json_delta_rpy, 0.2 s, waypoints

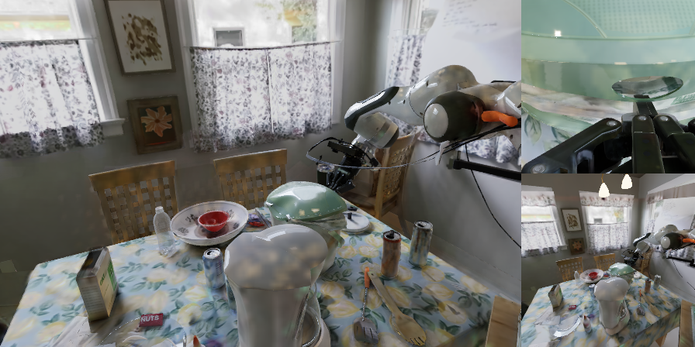R 641 -310 216, 25 66 -71, 94 -34 2, 0. Camera 171 558 701, 63 -68 -37, -75 -66 -6

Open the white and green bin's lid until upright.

{"arm": {"position": {"x": -6.7, "y": 12.1, "z": 58.0}, "rotation": {"roll": -3.7, "pitch": 2.7, "yaw": 0.4}}}
